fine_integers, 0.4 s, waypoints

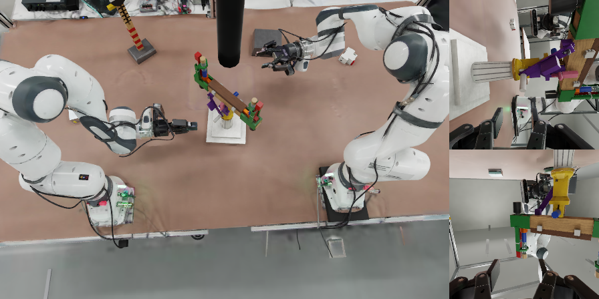R 460 -172 294, -30 94 15, -95 -30 -3, 54. L 238 118 161, 4 -99 -10, -7 -10 99, 40. Camera -177 11 1164, 29 -1 -96, -6 -100 0
45952,-17227,29360,-13115,9298,14990,5373,23839,11839,16118,16719,-311,823,4014

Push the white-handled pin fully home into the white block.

45946,-17222,29383,-13115,9299,14987,5417,23170,12365,16540,16733,-505,720,4005
